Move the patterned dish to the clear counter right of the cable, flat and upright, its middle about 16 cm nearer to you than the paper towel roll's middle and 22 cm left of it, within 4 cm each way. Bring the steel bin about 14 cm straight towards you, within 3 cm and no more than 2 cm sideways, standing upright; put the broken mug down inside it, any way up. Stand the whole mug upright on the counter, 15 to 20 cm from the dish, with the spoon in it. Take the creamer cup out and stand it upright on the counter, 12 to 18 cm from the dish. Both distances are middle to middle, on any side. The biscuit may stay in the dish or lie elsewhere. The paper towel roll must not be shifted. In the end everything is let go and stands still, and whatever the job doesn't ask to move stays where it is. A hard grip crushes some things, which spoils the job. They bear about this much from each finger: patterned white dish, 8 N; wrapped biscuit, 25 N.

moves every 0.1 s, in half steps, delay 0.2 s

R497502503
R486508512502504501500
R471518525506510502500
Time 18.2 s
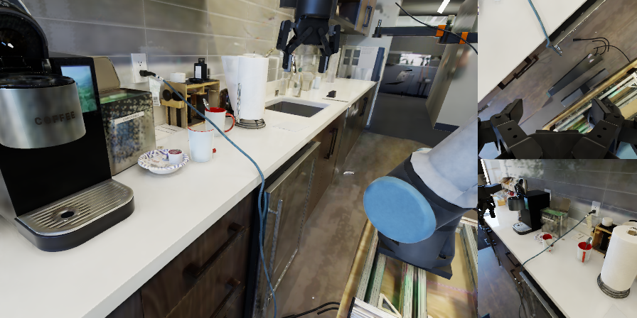C524 R537515412501600498595499530085

R450530541510518503500
R428544555513524506500
R408560566514532509500
R389576574517538512500
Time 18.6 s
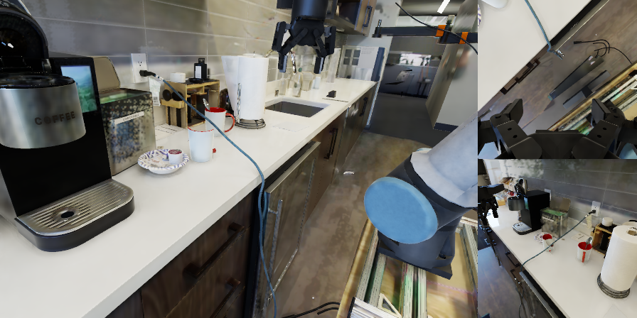C524 R533517415500600501597500525085

R372590575519542514500
R355602574520548517500
R343614566519552521500
R336624556519554525500
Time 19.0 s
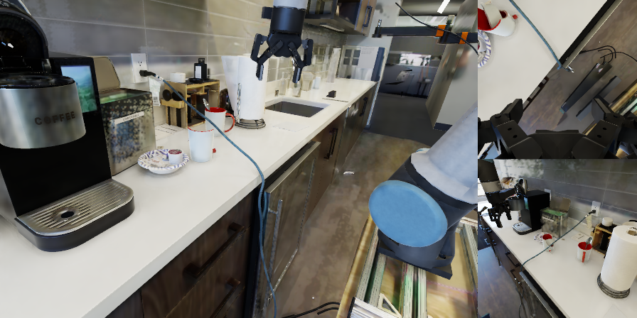C524 R519525425495599510599504510085

R332632542518556529500
R332638527515558534500
R335642511513558538500
R342642495511558539500
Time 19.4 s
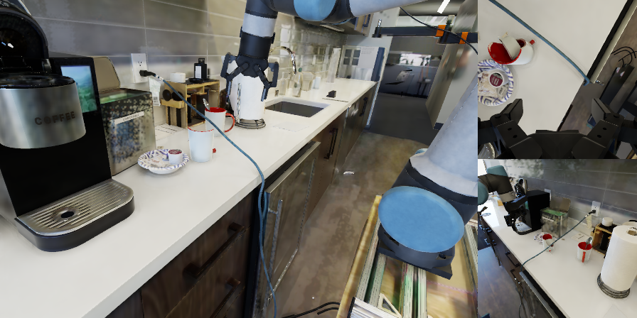C524 R499539432488597520598515487085

R352642479508556542500
R364636466504554541500
R380630454501550542500
R395622448500546542500
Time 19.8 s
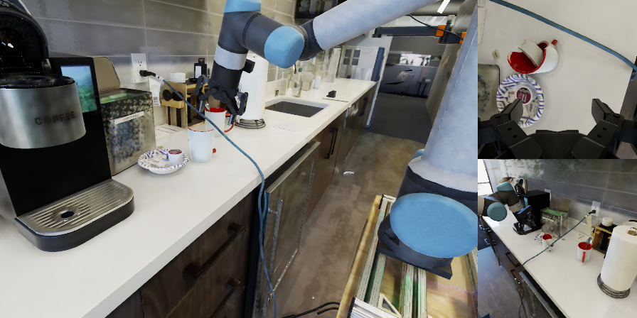C524 R480555432477593529588532466085

R413610443496542539500
R427598444496536534500
R443584447495530530500
R460568454495524524500
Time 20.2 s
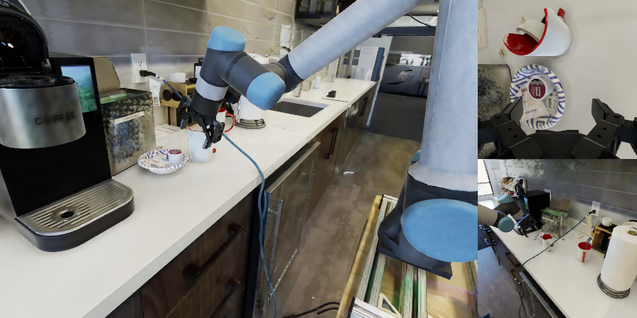C524 R467569427467588534573547450085

R473552464497518518500
R485536474497512510500
R495524484498506506500
R499516489
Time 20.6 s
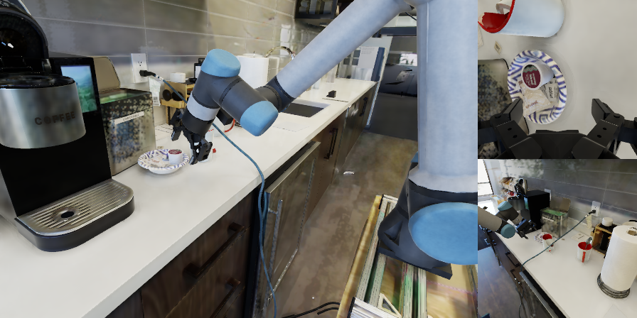C524 R462575422462585536563553443085

R502512492
R504510495
R504510495
R504510495
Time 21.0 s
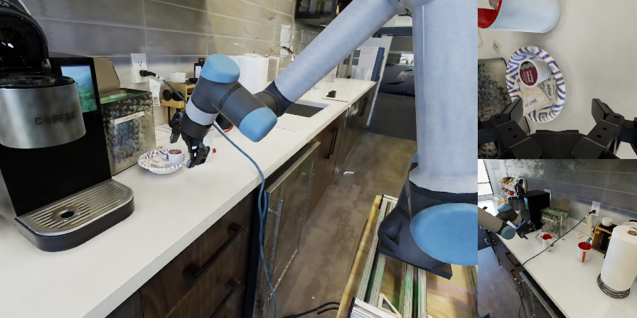C524 R461576421461584537561554442085

R503508497
R501504498
hold
hold
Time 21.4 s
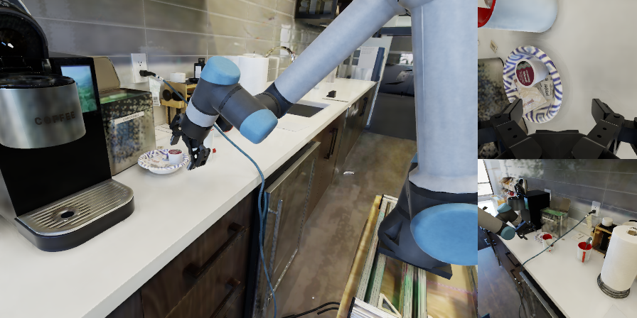C524 R462578421461585536562553442085

hold
hold
R494508505500500500460
R491516508500500500460
R489522509500500500460
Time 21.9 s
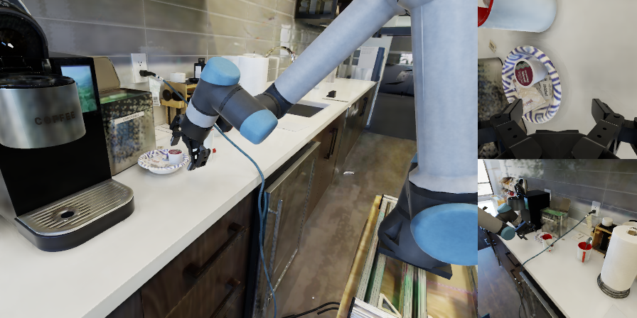C524 R462578421461585536562553442085

R486524512
R486524512500500500460
R486522512500500500471
R488520513500500500483
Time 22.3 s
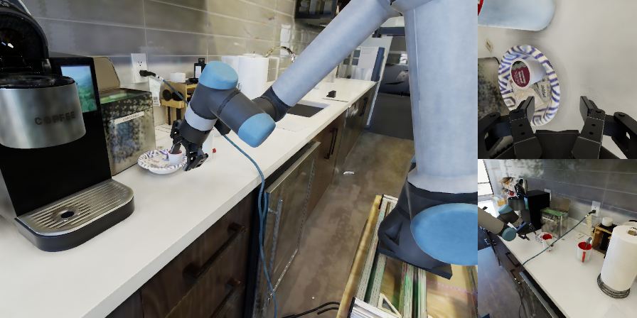C524 R460581421462585536562553442045

R488518513500500500483
R490516513502500501495
R490514513
R492512512
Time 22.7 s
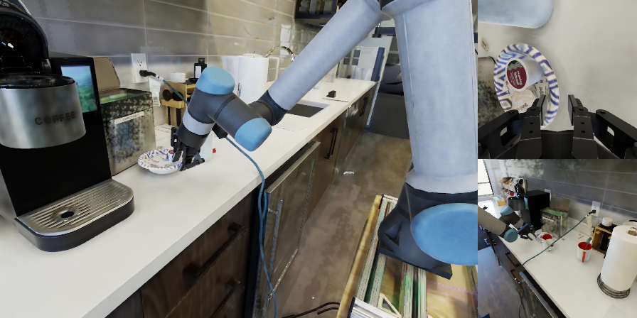C524 R459584422462585536562552442028

R492510512
R492508512
R492508512
R494506513
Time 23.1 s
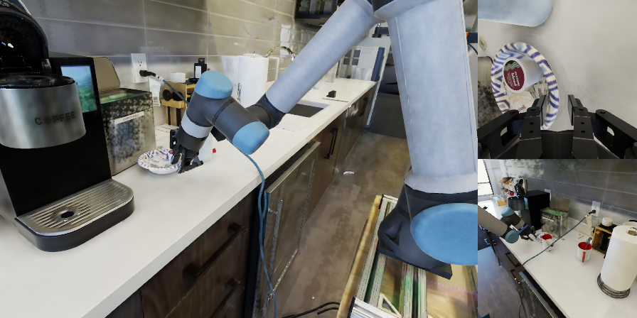C524 R458586423462585536562552442028

R495506511
R495504511
R495504511
R495504511
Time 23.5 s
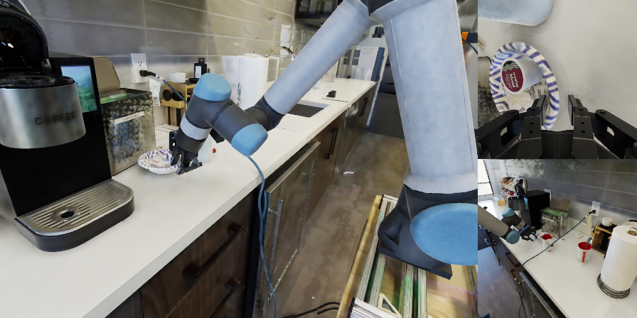C524 R458587423462585536562552442028

R495504511
R495504511
R495504509
R495502509
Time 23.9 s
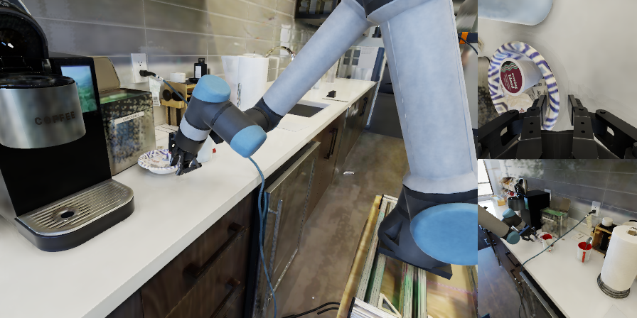C524 R457588424462585536562552442028

R495502509
R495502509
R495504511
R497502510
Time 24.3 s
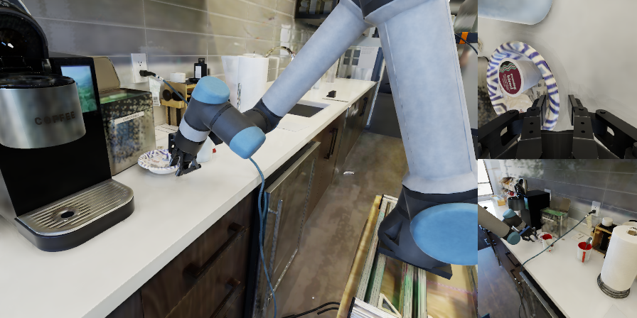C524 R457589424462585536562552442028

R497500510
R498498508
R498498508
R498496506
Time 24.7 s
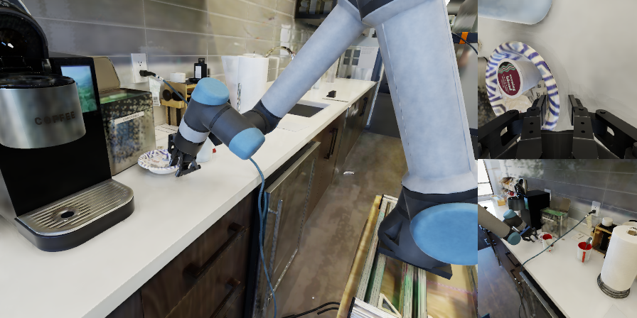C524 R457589425462585536562553442028

R498496506
R499498504
hold
hold
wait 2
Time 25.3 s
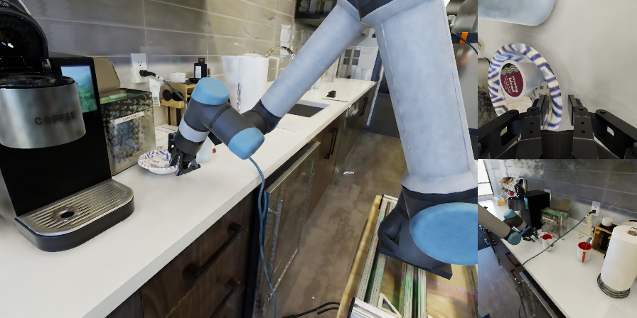C524 R456589425462585537562553442028

R500500500511500512488
R501500498520500523488
R503502499532500533488
R504502495537500541490
R504502493543500545500
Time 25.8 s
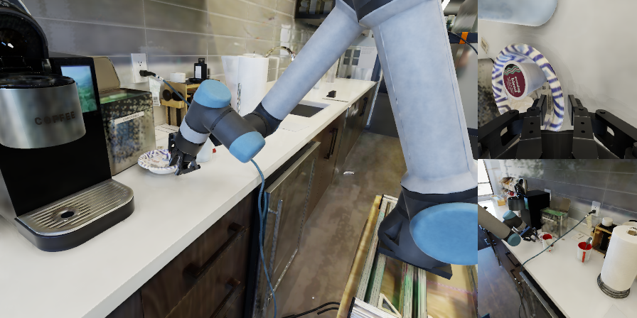C524 R456589426457580541558560445017

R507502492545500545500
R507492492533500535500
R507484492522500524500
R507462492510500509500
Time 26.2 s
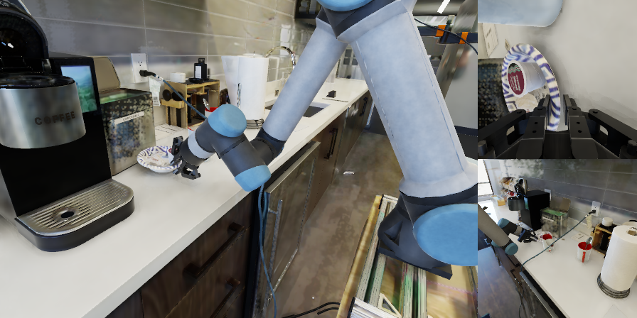C524 R456589426443562554545578457016

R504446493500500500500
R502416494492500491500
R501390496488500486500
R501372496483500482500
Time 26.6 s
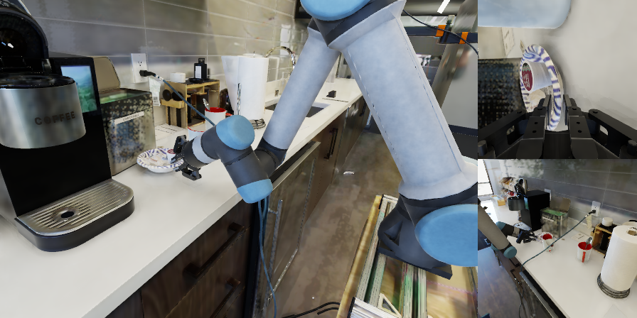C524 R456584426441558556542581460016

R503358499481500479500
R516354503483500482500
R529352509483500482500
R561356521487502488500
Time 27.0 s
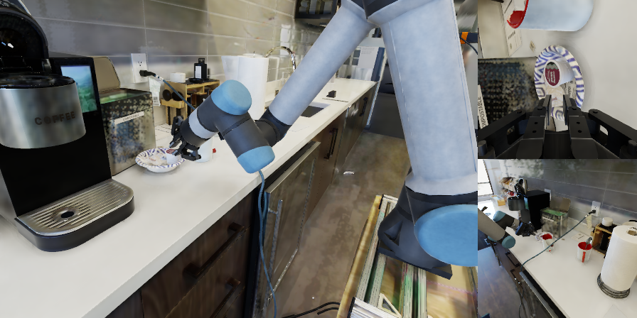C524 R456569426446566552548575455016

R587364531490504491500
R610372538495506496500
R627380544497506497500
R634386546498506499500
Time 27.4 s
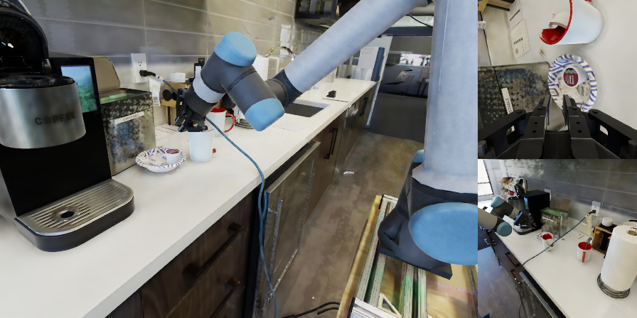C524 R463552429450571549552570450016

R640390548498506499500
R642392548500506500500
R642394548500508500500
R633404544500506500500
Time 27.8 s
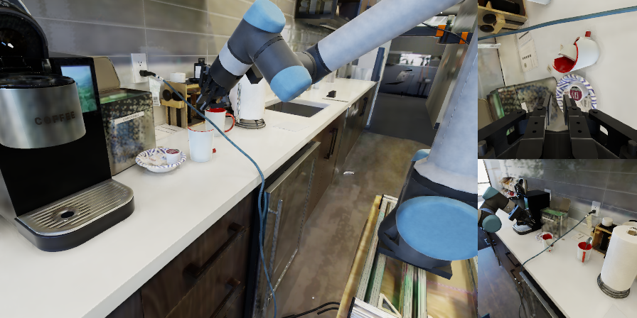C524 R479538435452572550550570449016

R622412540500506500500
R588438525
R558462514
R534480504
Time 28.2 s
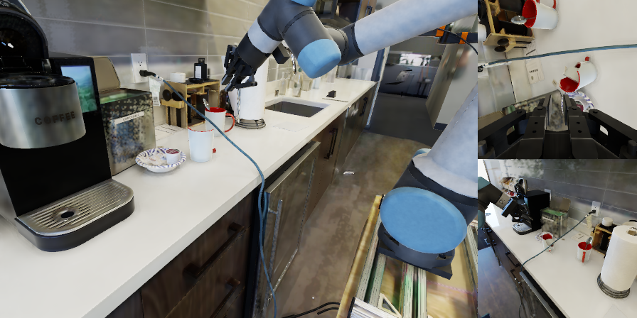C524 R494526441453572551549570448016

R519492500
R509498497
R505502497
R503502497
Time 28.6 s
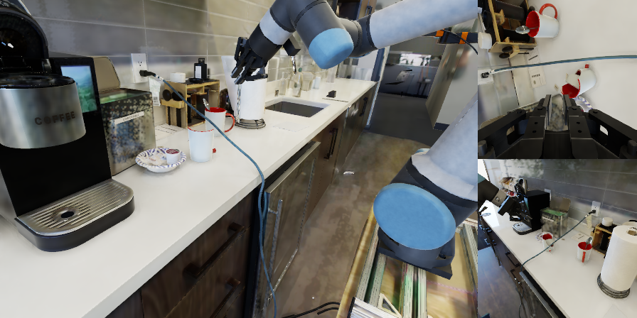C524 R498523442453572552548570447016

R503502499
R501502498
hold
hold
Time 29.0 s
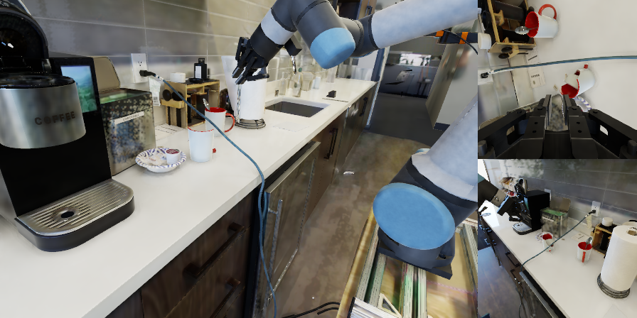C524 R499524442453572552549570447016

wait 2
R487508500498502499500
R459534498492504498500
R417572491487506494500
R371620477480510492500
R332668456477514487500
R358642460482512490500
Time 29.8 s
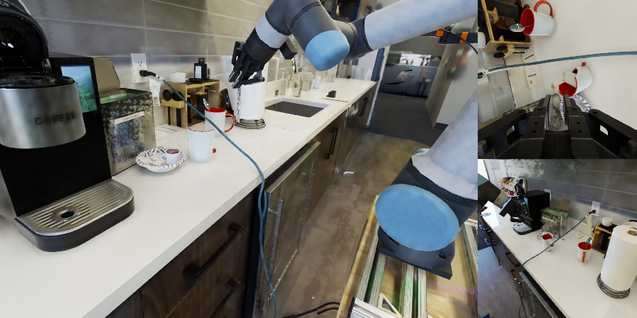C524 R493529441455575549549567443016

R344672437483512486500
R342694415486514485500
R374658427491510489500
R377674411493510489500
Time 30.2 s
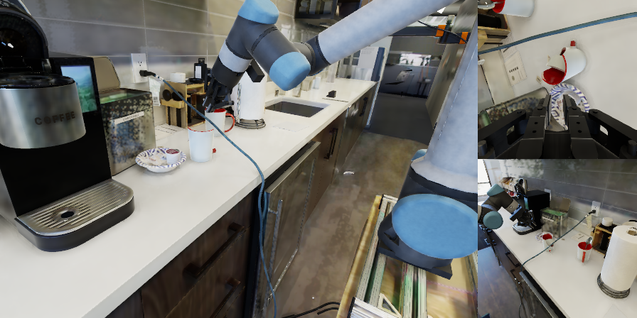C524 R474549435462581545549559435016

R393666408495510490500
R412642418496508492500
R439602439498506493500
R461562463
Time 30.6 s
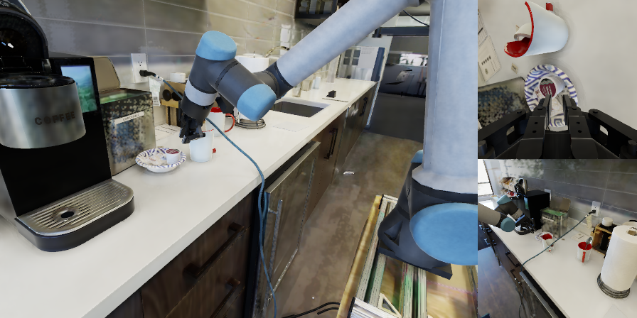C524 R460570424468584543549554431016

R479532481
R488514492
R492506498
R494502498
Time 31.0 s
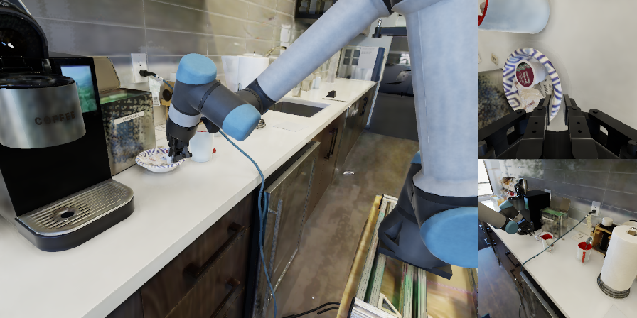C524 R456578420471585543549552430016

R496500499
hold
hold
hold
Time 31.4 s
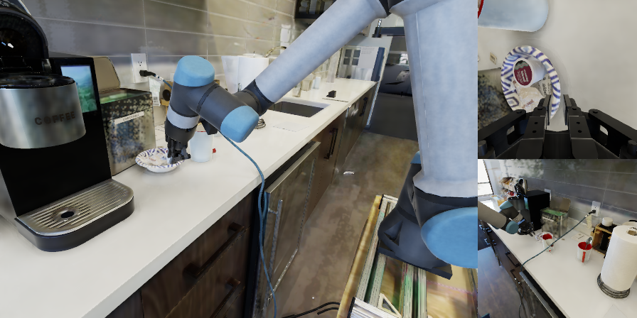C524 R455578420471585544549553430016

hold
R496508505500500500512
R495516509500500500512
R492524512500500500512
R491528514500500500512
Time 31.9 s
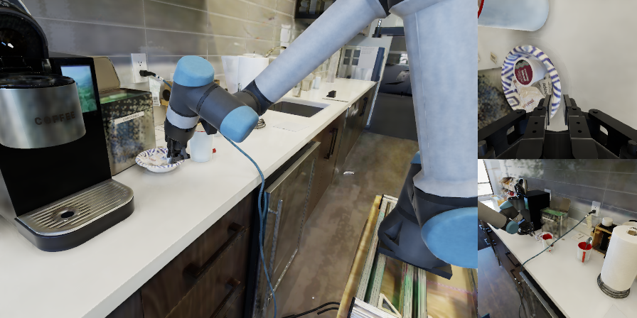C524 R455578420471585544549553430016

R491528516
R491526516
R493524515
R494522513
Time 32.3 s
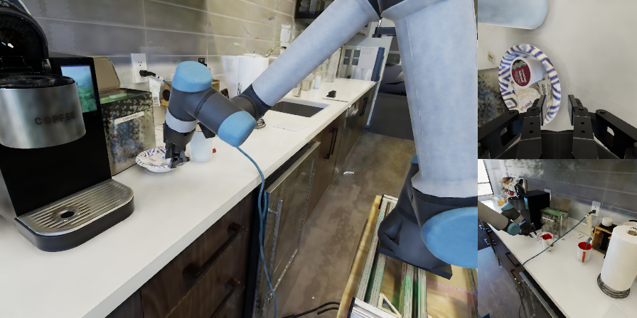C524 R454581421470585544549553430028

R496520513
R496518511
R496516511
R496514511
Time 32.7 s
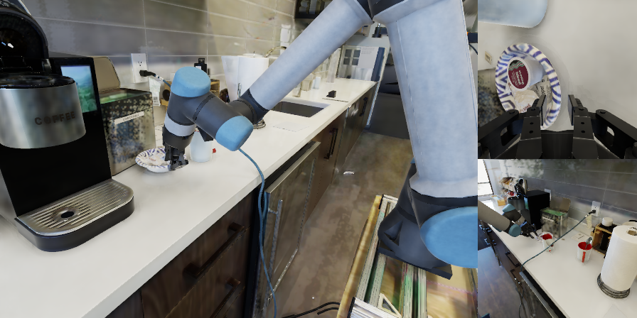C524 R453584422470585544549553430028

R497514510
R497512510
R497512510
R498510508
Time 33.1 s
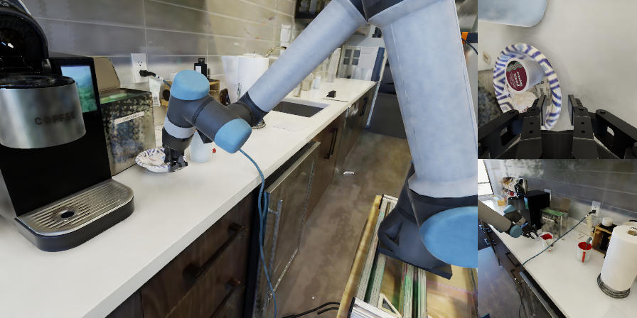C524 R453585423470585544549553430028

R498510508
R498510508
R498510508
R498508508
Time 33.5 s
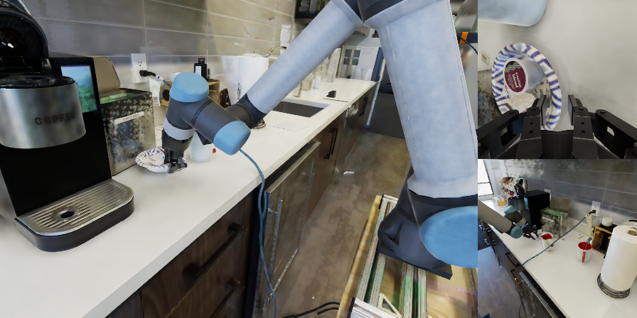C524 R452587424470585544549553430028

R498508506
R500508506
R500508506
R500508506
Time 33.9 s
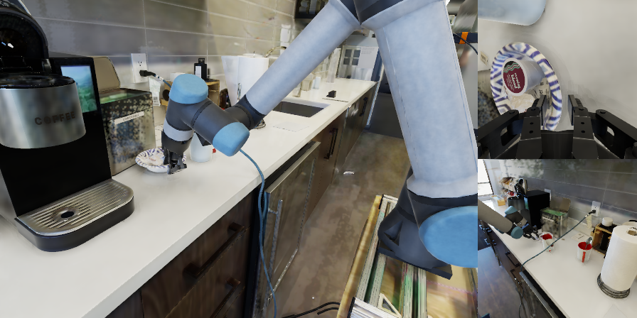C524 R452587424470585544549553430028

R500508506
R498508508
R498506506
R500506506
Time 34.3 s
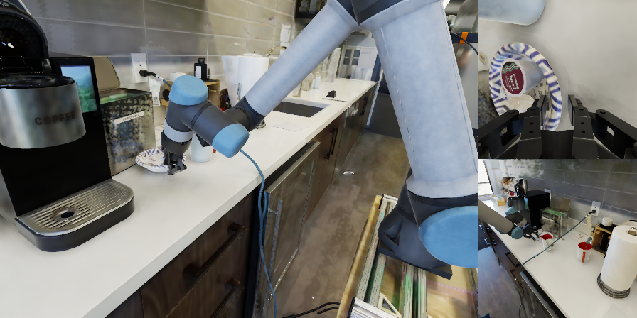C524 R452588425470585544549553430028

R501504504
R501502504
hold
hold
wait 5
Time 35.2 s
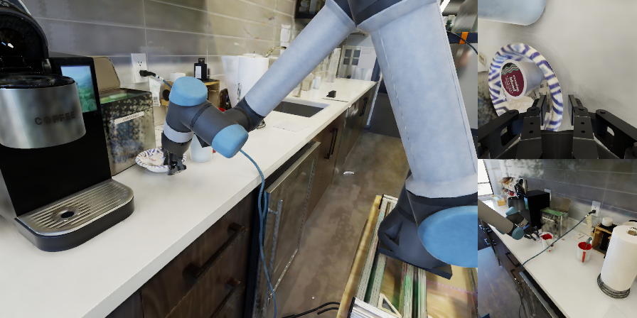C524 R451589426470585544549553430028

hold
R501502498513500510488
R501502498526500518488
R501502496538500526488
R504502495547500531490
R504500493552500535500
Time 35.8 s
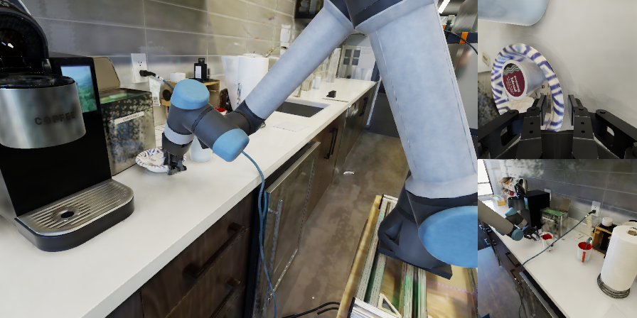C524 R451589426467581549546559434018

R504500493554500536500
R507500492542500528500
R507500492528500519500
R507500492515500511500
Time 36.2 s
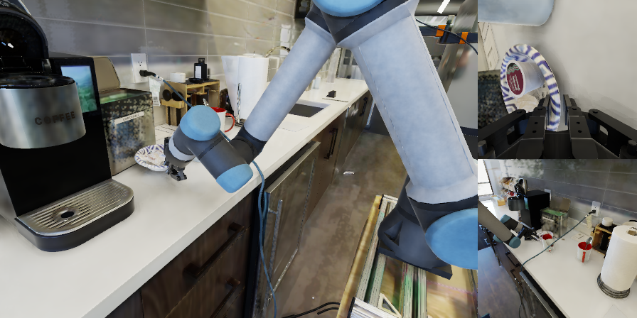C524 R451589426456563564536578449016

R506500494507500504500
R504502495
R504502495
R501502496
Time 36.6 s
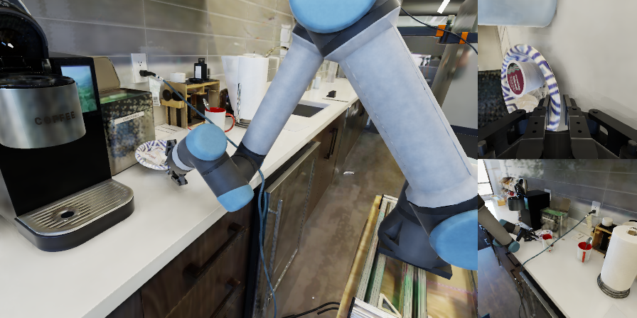C524 R451589426454557568532582454016

hold
hold
hold
hold
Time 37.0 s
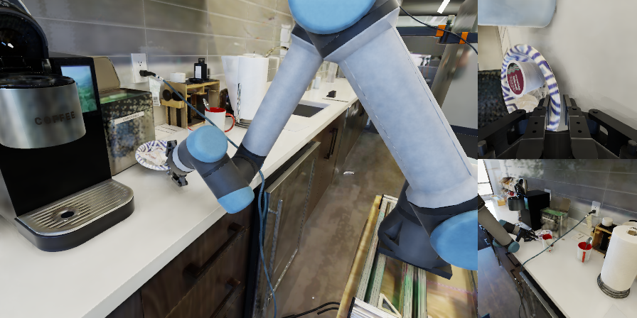C524 R452589425454556568533583454016

hold
R503494499
R505486497
R507480498
R508474496
R505476497
R503482497
R501486498
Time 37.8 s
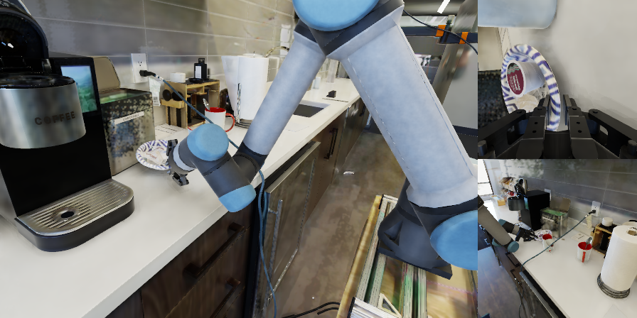C524 R453588425454557568533582454016

R500490500
R500492500
R500492500
R500494500
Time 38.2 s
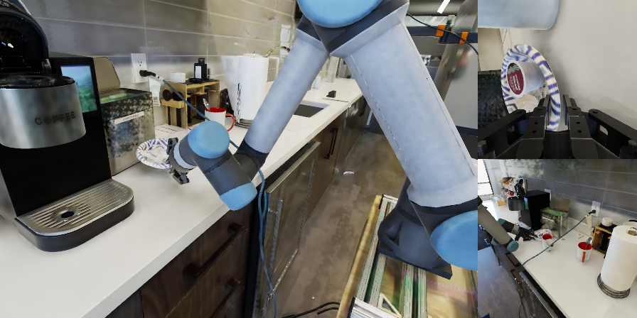C524 R453587424454557568533582454016

R500494500
hold
hold
hold
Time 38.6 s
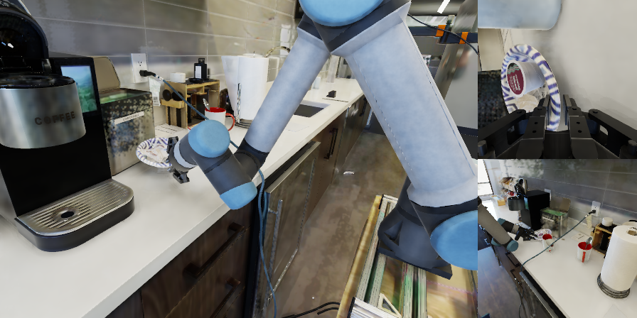C524 R453586424454556568533583454016

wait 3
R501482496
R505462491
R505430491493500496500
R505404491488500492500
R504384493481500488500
